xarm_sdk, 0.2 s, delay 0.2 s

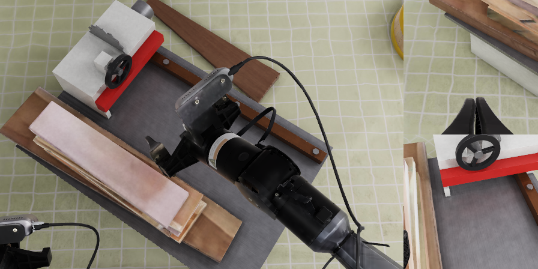R 362 53 269, 58 55 -60, 69 -72 1, 94. L 203 308 206, 72 7 -70, 6 -100 -3, 0. Camera 88 11 934, 36 0 -93, 0 -100 0
right.set_servo_cartesian([361.7, 52.9, 268.5, 178.9, -53.3, 44.8])
right.set_gripper_position(814)
left.set_servo_cartesian([202.7, 308.3, 205.8, -177.6, -45.9, 1.9])
left.set_gripper_position(0)

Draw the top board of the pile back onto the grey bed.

right.set_servo_cartesian([346.1, 106.4, 269.2, 179.5, -52.4, 49.5])
right.set_gripper_position(810)
left.set_servo_cartesian([218.7, 302.5, 221.1, -177.9, -41.1, -3.3])
